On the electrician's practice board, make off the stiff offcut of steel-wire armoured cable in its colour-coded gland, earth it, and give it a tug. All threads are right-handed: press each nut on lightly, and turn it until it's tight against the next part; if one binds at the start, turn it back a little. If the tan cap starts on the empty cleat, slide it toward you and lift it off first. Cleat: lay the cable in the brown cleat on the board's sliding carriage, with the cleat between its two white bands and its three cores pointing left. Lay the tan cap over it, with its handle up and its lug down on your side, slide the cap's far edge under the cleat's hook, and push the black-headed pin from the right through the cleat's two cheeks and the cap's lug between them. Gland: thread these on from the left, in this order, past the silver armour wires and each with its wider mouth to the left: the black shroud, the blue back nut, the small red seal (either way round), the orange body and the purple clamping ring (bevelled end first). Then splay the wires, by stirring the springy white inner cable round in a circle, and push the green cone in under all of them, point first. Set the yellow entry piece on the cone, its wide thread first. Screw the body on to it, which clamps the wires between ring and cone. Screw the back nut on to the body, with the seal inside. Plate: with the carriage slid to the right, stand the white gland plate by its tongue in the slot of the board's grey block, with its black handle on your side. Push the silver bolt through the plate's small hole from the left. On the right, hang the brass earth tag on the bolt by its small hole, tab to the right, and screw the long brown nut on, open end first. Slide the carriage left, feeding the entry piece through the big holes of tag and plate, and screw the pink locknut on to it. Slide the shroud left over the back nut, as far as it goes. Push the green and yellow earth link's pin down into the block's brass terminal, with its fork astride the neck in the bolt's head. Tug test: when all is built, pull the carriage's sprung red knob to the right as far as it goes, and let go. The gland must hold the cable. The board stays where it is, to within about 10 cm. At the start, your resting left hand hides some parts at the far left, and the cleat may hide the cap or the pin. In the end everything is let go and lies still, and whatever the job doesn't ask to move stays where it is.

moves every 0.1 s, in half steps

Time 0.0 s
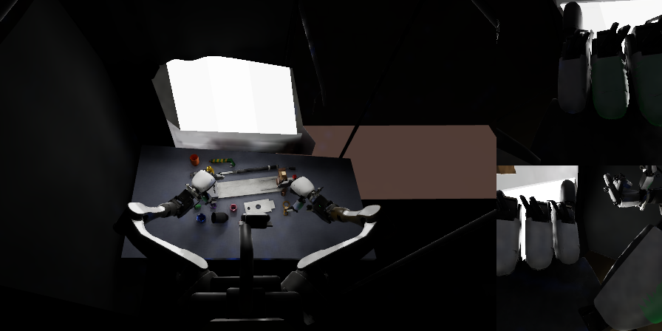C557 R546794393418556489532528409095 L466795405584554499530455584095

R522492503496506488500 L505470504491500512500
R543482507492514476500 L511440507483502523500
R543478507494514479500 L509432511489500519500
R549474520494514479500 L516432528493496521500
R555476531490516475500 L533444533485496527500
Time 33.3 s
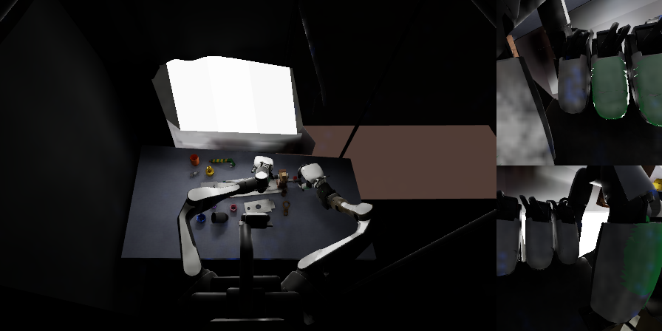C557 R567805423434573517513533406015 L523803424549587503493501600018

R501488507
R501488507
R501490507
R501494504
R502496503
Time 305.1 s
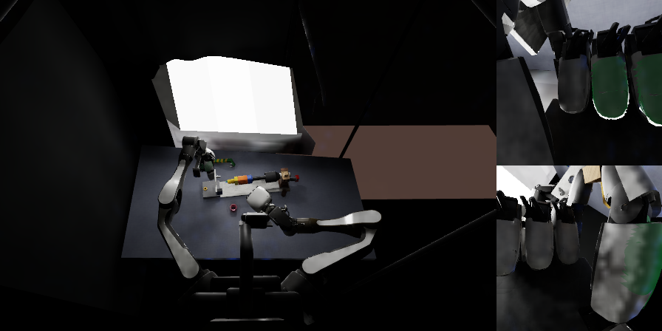C557 R514786379474596514560527424016 L458791418569554452488574566018

R431480526484514522490
R443484524486510518490 L504498502
R441484528488510520490 L504498502
R435488533483512523490 L503500500
R446490532486510518490
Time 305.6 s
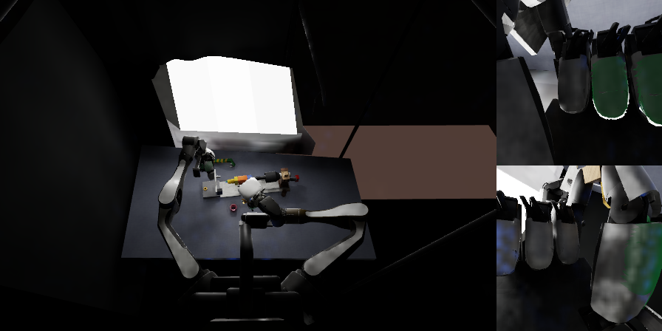C557 R500783386458591504545524414016 L458791418569554452488574566018

R444494536488510520490 L504500499
R439496542484514522490 L503498500
R450498536488510517490 L503498500
R449500539486510518490 L503500500
R446506547484512522490
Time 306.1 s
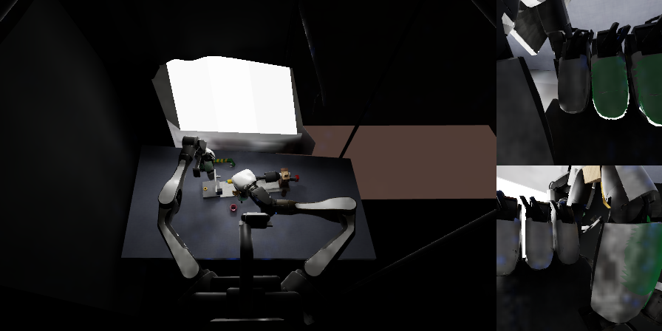C557 R490782393445584499533520408016 L458791418569554452488574566018

R456506542488510517490
R459512545488508517490 L504498502
R454518551483510523490 L503500500
R464518545485508517490 L504500499
R473524546487508515490
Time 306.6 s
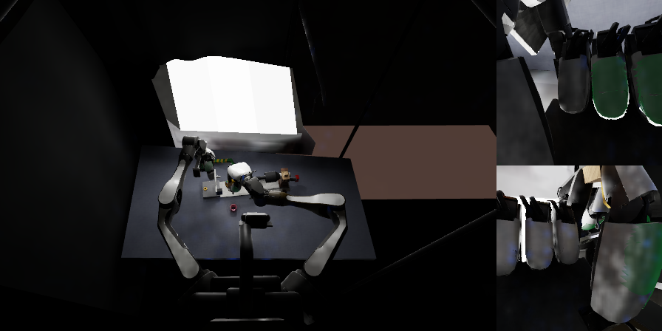C557 R480786406430571494520512403016 L458791418569554452488574566018

R473524546485508519490 L503498500
R477526546487508515490 L503498500
R486518528493504508490 L504500502
R489516521493502508490 L503500500
R489514521493502511490
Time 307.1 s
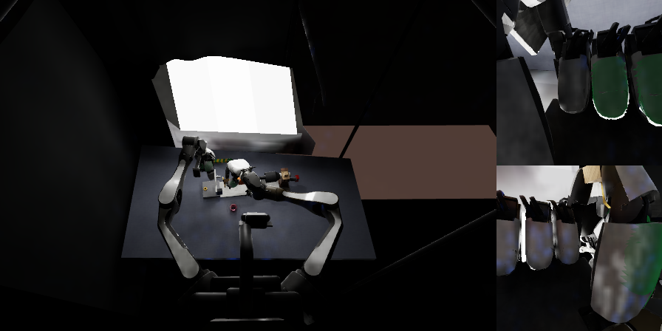C557 R476790413421561491515504401016 L458791418569554452488574566018

R493516523495504509490 L503500500
R496516521495504506490 L503500500
R495512516495502504490 L506498501
R493510513496502505490 L503498500
R494508512496502505490 L503500500
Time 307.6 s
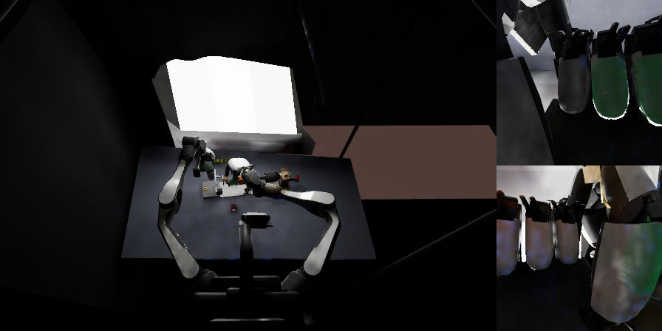C557 R475793417418556491511501401016 L458791418569554452488574566018

R496510511496502505490
R496508511496502505490 L504500499
R496506508 L503498500
R498502504 L503498500
hold
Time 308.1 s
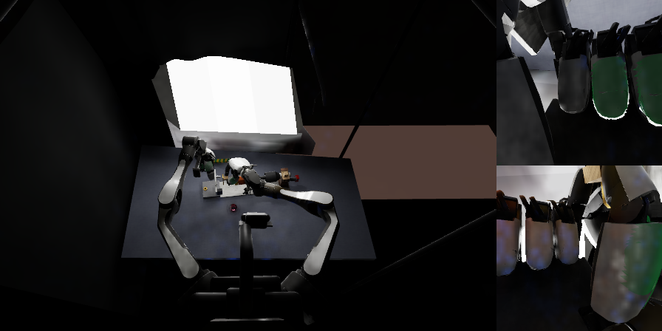C557 R475795419416554491510499401016 L458791418569554452488574566018

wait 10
R493498498
R489500499
R483500498
R483498498
R486498498
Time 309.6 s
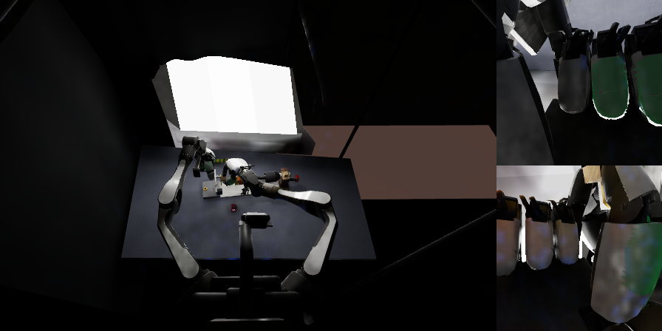C557 R472795418416554490512499401016 L458791418569554452488574566018

R490500500
R493500501
R493498498
R493496498
R493494501
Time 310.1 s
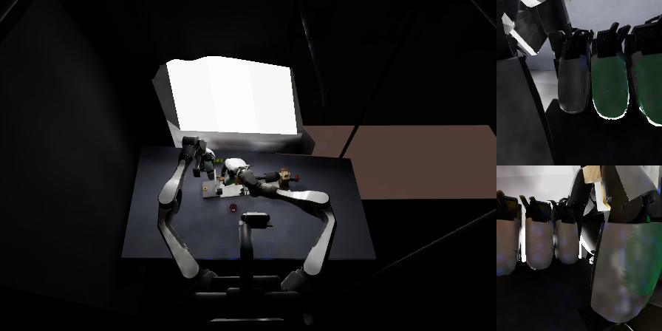C557 R470795418417554490511499401016 L458791418569554452488574566018

R491496502
R491498502
R492500499
R490500497
R491498495
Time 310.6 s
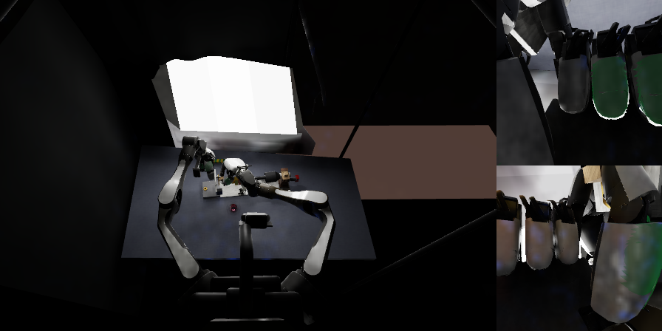C557 R469795419417554491511499401016 L458791418569554452488574566018

R491498495
R490496497
R492494499
R490496500
R490498500
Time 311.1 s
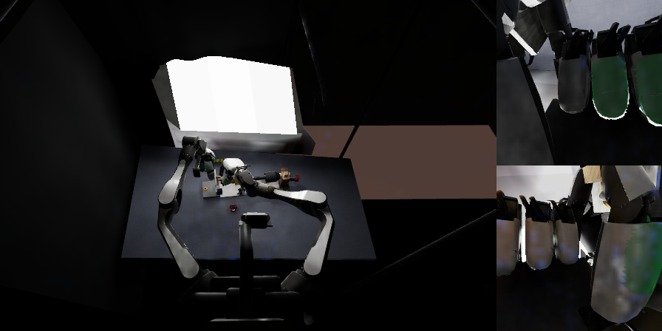C557 R468795419417555491510500401016 L458791418569554452488574566018

R492498499
R496498498
R496496498
R496496498
R496498498
R496498498
R496498498
R496498498
R496498498
R496498498
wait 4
R497498500500498500524
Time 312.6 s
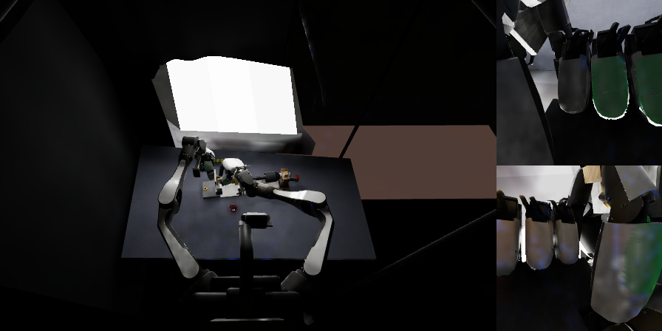C557 R467795419417555491510499400016 L458791418569554452488574566018

R497498500500498500524
R499498498500498500519
R511508504500502497511
R514510505499502498508
R510508503499502498506
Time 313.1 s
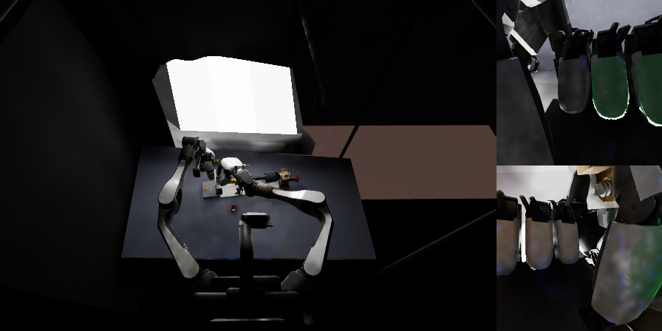C557 R465793418416554491511500401029 L458791418569554452488574566018

R508508501499502498505
R506504501
R504500502
R516490501513498490500
R532482498527494482500
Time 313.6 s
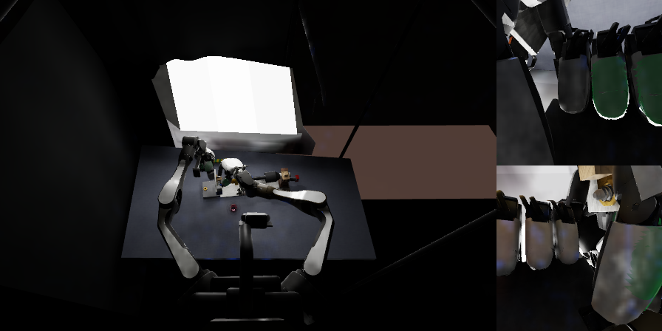C557 R467794418418556491512501401030 L458791418569554452488574566018

R545482496534492479500
R556484497534492476500
R563492497534492476505
R566496497533490477505
R566498497532488475505
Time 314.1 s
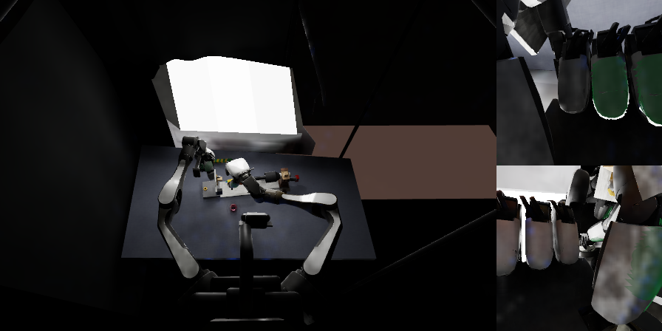C557 R479791416432573504525528407031 L458791418569554452488574566018

R566498497532488475500
R566500497532488475500
R568502496532488475500
R568502496532486475500
R566502497532486475500
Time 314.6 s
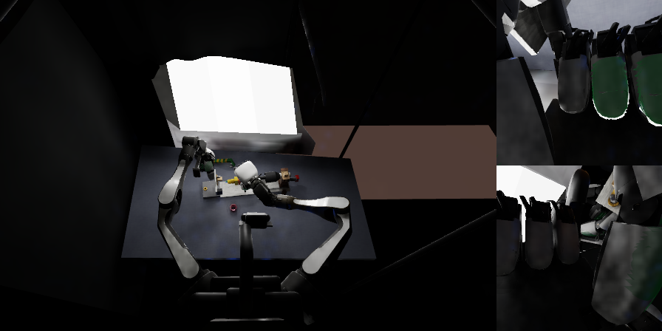C557 R493791416446582518542545421032 L458791418569554452488574566018

R566504497529484475500
R568506496529484475500
R569508497530482474505
R569508497530482474505
R568510500529482472505
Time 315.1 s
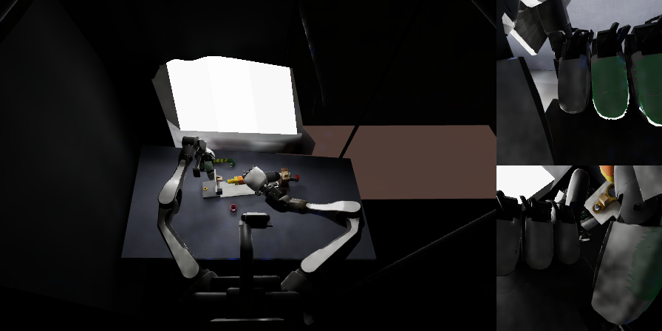C557 R507792414459586531563552442032 L458791418569554452488574566018

R568510500528482474500
R568510500528480474500
R568510500529480472500
R571510503528480471500
R569512504526480472500
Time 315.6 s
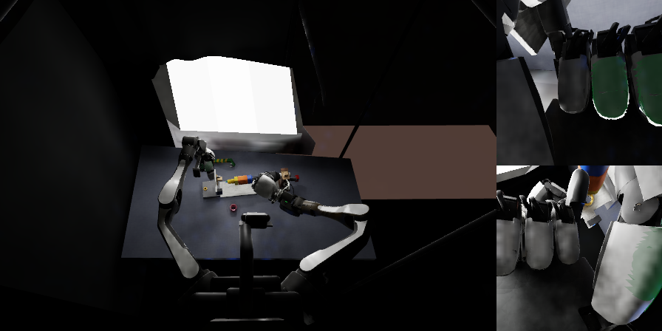C557 R520795412470585542583545467033 L458791418569554452488574566018

R569514504526478472500
R566516504525478473500
R565518503524476472500
R562520502522476473500
R561524503522476473500
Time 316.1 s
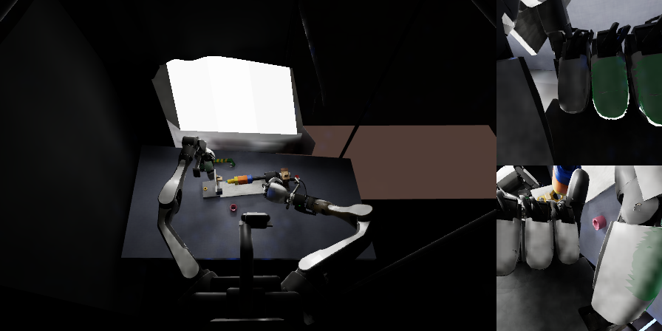C557 R532799412478582552594532490033 L458791418569554452488574566018

R558526503519474472500
R538518503512484483500
R532516503511486484500
R528520501511484484500
R530522500509484483500
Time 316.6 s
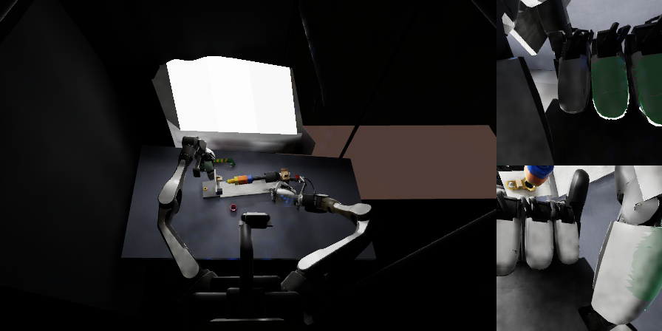C557 R543804412483579559599514510033 L458791418569554452488574566018

R520514502507492489500
R511514501504492492500
R507514499504490492500
R510516500504490492500
R510514500504490492500
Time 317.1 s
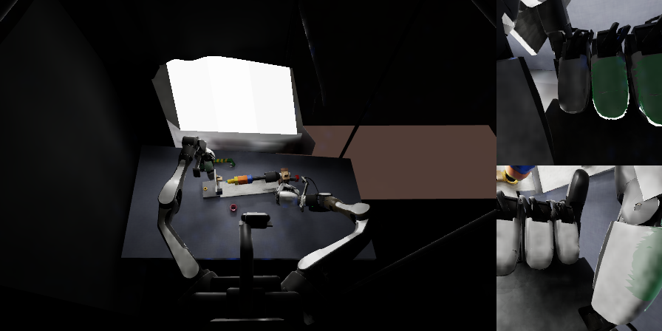C557 R547807412485578561598506517033 L458791418569554452488574566018

R509514498504492492500
R507514499504492492500
R507514499504492495500
R503508500502494496500
R500504500
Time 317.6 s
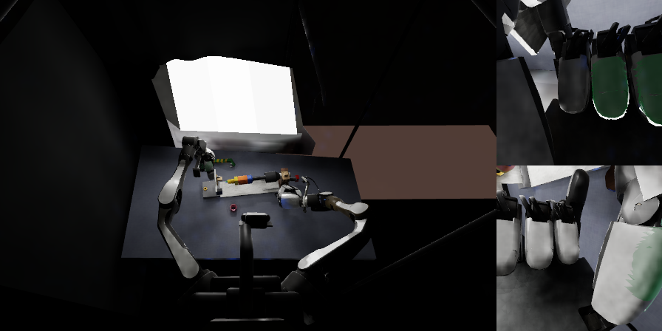C557 R549810412486577563598500522033 L458791418569554452488574566018

hold
hold
hold
R497512500500496500500
R497522500500494500500
R499526498500494500500
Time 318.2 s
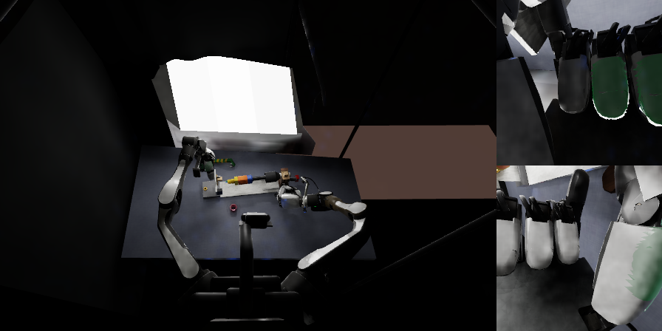C557 R548811412485577562597500524033 L458791418569554452488574566018

R498520497
R498516497
R499516498
R499518498
R499518498
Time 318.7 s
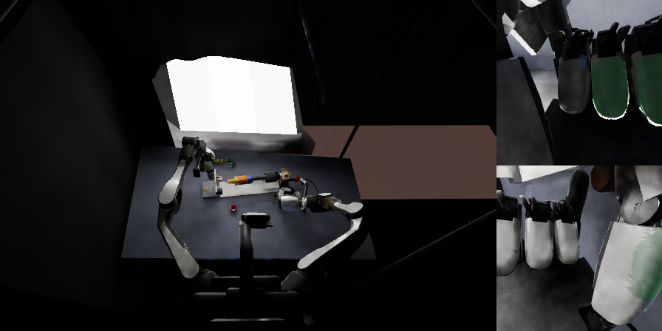C557 R548816412484577562597499526033 L458791418569554452488574566018

R499518498
R499512498498500501465
R500506500500500500465
R500502500501500502478
R502500499500500500484
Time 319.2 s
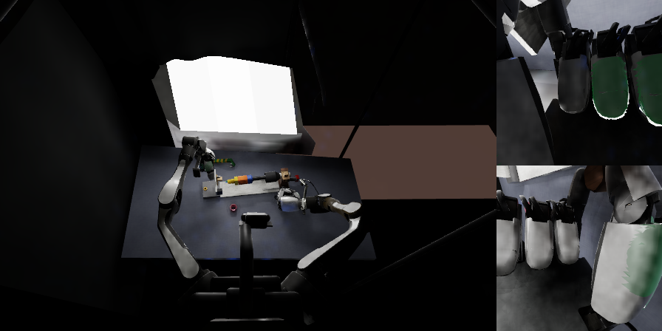C557 R548817412483576562597500526020 L458791418569554452488574566018

R502500499500500500484
R500500500500500500484
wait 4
R501480494
R501460492
R499440486486508498490
R503428485474516495490
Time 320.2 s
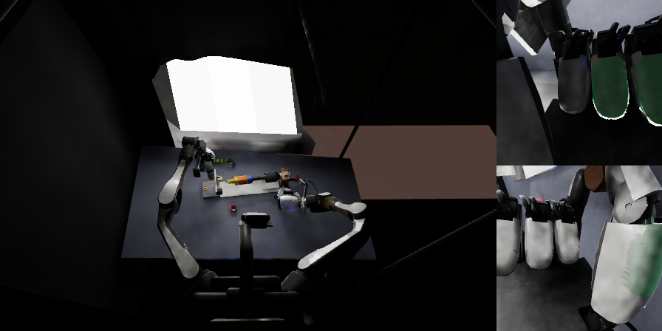C557 R547812409485583555597502523020 L458791418569554452488574566018

R497416487475522497490
R495412491478526497490
R488414491482530499490
R481416495486532501490
R473422498489536506490
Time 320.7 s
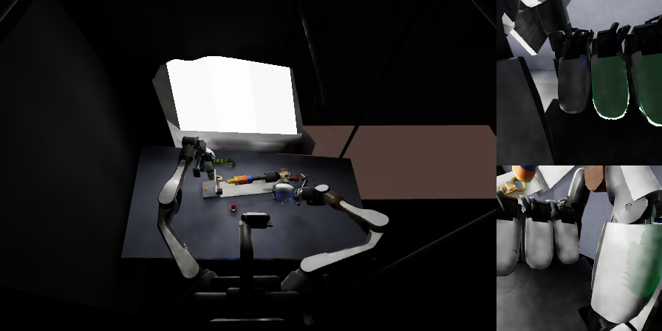C557 R544795405497594535600504496020 L458791418569554452488574566018

R466424501493536508490
R458430502494536512490
R452432507499534516490
R446440509502534519490
R442446510503532520490
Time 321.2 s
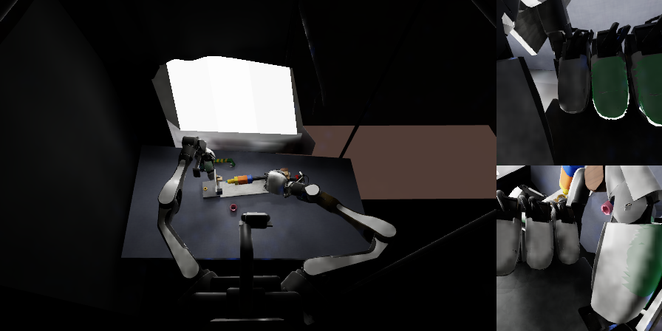C557 R535781406496596528592515463020 L458791418569554452488574566018

R435454510504530525490
R427460511506526528490
R425472510502526532490
R421476513506522534490
R424478519513518530490
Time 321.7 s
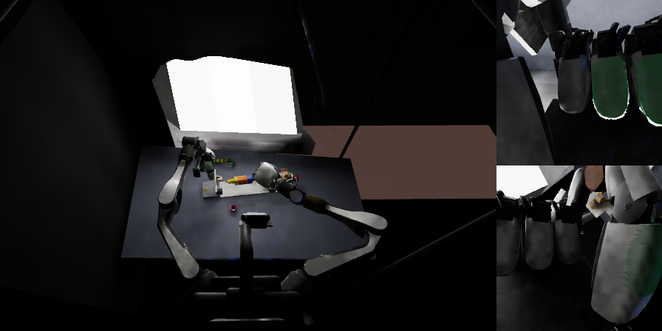C557 R520774410479592532573537443020 L458791418569554452488574566018

R421486516507518532490
R420496514505514536490
R417502514504512538490
R425510518505512536490
R424516516505510539490
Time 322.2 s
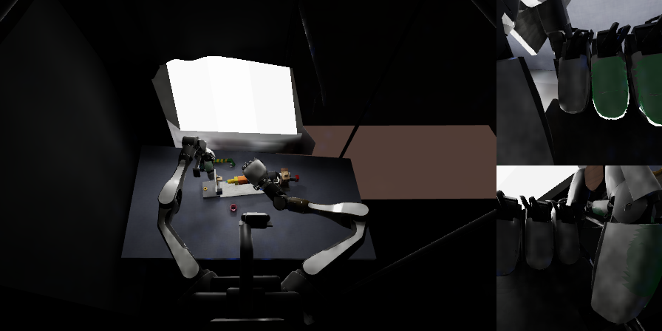C557 R505773413458582538552556436020 L458791418569554452488574566018

R424524516505506539490
R425530515505504539490
R430536514505502539490
R431540513505500539490
R455530507503500523490
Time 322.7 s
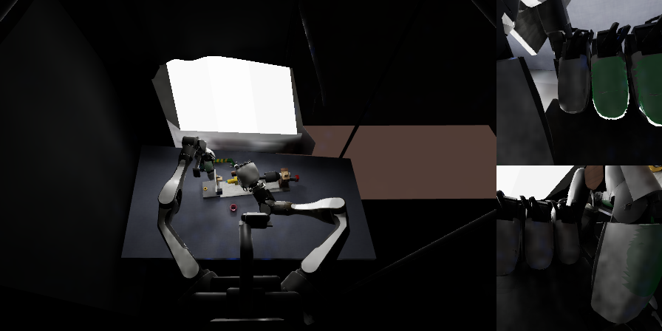C557 R490779417433561542526572436020 L458791418569554452488574566018

R462530507503500520490
R464528505504498525490
R467532510504500522490
R477526503501498512490
R480518500501498512490
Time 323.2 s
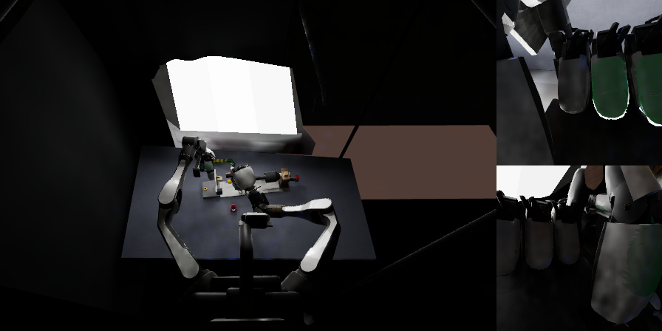C557 R483786419424549542515576437020 L458791418569554452488574566018

R481514502503498513490
R485516504503500513490
R486520501502498509490
R486516501502498509490
R488514501502498509490
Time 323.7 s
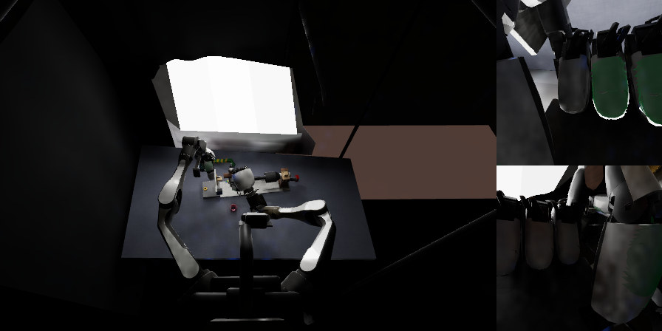C557 R480789419418541541508578438020 L458791418569554452488574566018

R488512501502498509490
R490512500502498506490
R493508501
R496504501
hold
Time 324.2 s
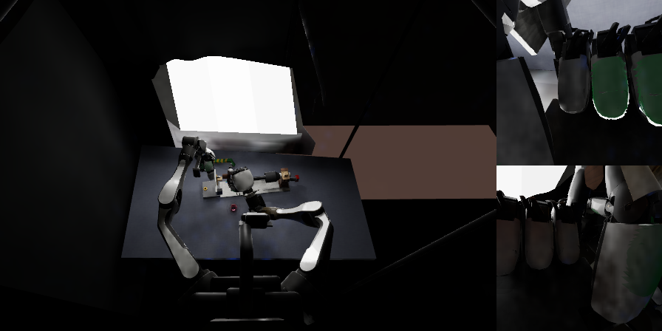C557 R478791420416537540505579438020 L458791418569554452488574566018

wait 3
R494498499500498497490
R492498499501494494490
R489498499502496496490
R490498500
R491500502
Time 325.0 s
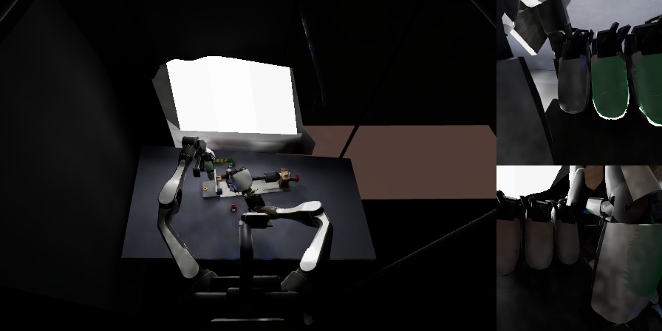C557 R476791419416538539508579439020 L458791418569554452488574566018

R490498500
R492498499
R492500499
R492500499
R493498498
